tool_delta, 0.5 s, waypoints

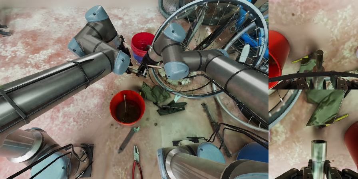R 43 554 387, -37 92 7, -20 0 -98, 27. L -9 532 399, 40 91 -8, 20 0 98, 50. Camera 743, 3 89 45, 100 -3 0

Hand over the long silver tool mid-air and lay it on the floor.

R500500500500500500473 L500499512500501499460
